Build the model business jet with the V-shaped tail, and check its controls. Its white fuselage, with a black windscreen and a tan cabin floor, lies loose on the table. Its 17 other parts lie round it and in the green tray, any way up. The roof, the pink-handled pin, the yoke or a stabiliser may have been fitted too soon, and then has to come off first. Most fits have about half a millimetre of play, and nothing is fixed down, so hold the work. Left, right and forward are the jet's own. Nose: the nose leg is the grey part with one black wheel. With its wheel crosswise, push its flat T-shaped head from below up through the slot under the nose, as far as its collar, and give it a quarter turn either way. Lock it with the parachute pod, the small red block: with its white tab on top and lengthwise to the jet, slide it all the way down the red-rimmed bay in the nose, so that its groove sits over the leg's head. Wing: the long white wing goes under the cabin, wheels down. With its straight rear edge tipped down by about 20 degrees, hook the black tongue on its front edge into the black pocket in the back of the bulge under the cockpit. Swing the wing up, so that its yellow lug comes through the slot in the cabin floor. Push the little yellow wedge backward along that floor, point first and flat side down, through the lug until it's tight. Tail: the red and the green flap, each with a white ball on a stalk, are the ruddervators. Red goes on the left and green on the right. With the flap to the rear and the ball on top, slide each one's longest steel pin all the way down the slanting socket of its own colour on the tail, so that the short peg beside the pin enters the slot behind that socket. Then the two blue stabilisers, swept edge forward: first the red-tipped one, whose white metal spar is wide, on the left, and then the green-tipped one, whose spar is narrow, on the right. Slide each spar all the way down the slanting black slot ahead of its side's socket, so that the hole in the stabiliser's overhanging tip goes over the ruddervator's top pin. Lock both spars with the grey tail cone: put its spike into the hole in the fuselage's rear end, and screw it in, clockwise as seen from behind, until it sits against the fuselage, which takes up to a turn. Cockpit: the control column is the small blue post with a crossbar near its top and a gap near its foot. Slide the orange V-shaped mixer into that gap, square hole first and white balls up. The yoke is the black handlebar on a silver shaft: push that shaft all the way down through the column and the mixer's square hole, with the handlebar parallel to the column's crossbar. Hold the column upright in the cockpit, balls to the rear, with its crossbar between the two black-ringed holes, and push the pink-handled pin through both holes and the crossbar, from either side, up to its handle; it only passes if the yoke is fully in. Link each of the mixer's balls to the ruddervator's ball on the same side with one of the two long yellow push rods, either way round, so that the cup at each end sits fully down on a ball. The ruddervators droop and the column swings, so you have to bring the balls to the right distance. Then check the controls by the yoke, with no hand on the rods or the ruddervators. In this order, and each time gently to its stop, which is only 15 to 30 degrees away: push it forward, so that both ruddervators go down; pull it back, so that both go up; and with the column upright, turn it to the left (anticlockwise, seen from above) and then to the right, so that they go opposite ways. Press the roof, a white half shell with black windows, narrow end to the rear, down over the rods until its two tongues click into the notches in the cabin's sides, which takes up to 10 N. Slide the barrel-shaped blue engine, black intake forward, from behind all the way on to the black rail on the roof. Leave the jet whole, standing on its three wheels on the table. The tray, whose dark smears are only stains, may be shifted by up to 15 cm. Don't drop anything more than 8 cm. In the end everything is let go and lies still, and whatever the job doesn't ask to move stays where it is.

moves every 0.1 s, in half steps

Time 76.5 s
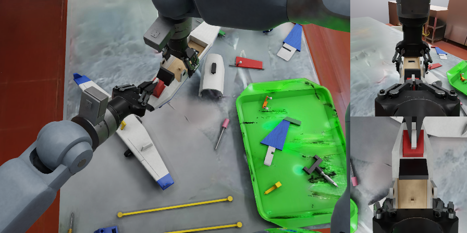C565 R499696371506600504418503557072e565583329 L485678352551547572582499443006e388643228

L499524502
L500524500e498490503
L500524500e497488505
L499520502
L499520502
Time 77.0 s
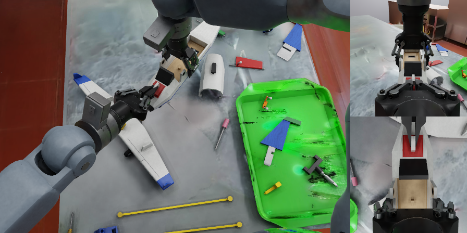C565 R499696371506600504417502556072e565583329 L485684352551547572582499443006e388642228

L499512502
L500506500
L500504500
L500504500
L500504500
L500504500
L500504500
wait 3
L500508500
L500514500
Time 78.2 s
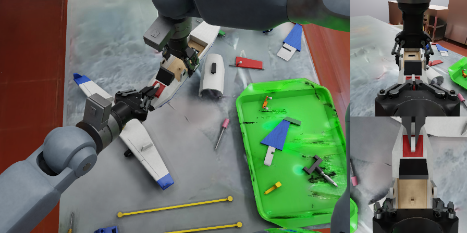C565 R500696371506600504418503557072e565583329 L485685352551546572582499443006e388643228

L500518500
L498520499
R497500498 L498516499
R495500497 L498514499
R495500497 L498510499
